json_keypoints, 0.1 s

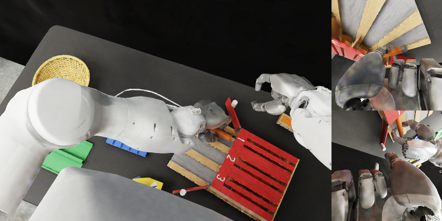R 577 -147 143, 0 35 -94, -100 0 -1, 35, tips -46 -74 196, -43 -118 194, -21 -78 98, -2 -81 93, 17 -87 81. L 477 -83 37, -2 -26 -97, 98 -20 4, 16, tips -41 87 192, -41 111 191, -19 78 100, 0 81 94, 19 84 83. Camera 197 -11 842, 34 12 -93, 34 -94 0
{"right": {"points": [575.9, -189.0, 254.9, 604.1, -146.9, 142.7, 548.9, -147.0, 142.4], "thumb": [-45.9, -74.5, 195.6], "index": [-43.2, -118.4, 194.3], "middle": [-21.2, -78.4, 97.9], "ring": [-2.4, -81.2, 92.6], "little": [17.0, -86.9, 81.4]}, "left": {"points": [479.4, -51.5, 153.2, 495.0, -86.3, 38.1, 460.0, -79.3, 36.7], "thumb": [-41.5, 86.9, 191.9], "index": [-41.0, 110.8, 191.2], "middle": [-18.8, 78.3, 100.3], "ring": [-0.3, 81.4, 93.9], "little": [19.3, 84.1, 82.7]}}

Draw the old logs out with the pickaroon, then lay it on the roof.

{"right": {"points": [575.9, -189.2, 254.8, 605.4, -147.0, 142.7, 547.6, -147.1, 142.3], "thumb": [-45.8, -74.6, 195.6], "index": [-43.1, -118.1, 194.2]}, "left": {"points": [479.3, -50.3, 151.0, 487.3, -83.8, 35.6, 467.7, -79.8, 34.8], "thumb": [-41.5, 86.8, 192.0], "index": [-40.9, 110.7, 191.2]}}
